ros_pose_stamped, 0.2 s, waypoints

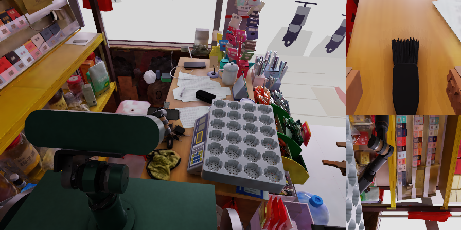R 317 -509 292, 11 99 0, 0 0 100, 72. L 715 13 45, 76 -3 -65, -4 -100 0, 36. Base. Camera -81 -110 772, 73 9 -68, 11 -99 -2
right_pose: {position: {x: 0.3169, y: -0.5088, z: 0.2923}, orientation: {x: 0.038, y: 0.707, z: 0.705, w: 0.040}}
right_gripper: {position: 0.0720}
left_pose: {position: {x: 0.7148, y: 0.0133, z: 0.0453}, orientation: {x: 0.909, y: -0.020, z: 0.416, w: 0.009}}
left_gripper: {position: 0.0362}
base: {forward: 0.0000, left: 0.0000, turn_left: 0.000}

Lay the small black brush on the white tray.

right_pose: {position: {x: 0.3170, y: -0.5089, z: 0.2924}, orientation: {x: 0.038, y: 0.707, z: 0.705, w: 0.040}}
left_pose: {position: {x: 0.7186, y: 0.0140, z: 0.0398}, orientation: {x: 0.909, y: -0.020, z: 0.415, w: 0.008}}
left_gripper: {position: 0.0351}
base: {forward: -0.0001, left: 0.0000, turn_left: 0.000}
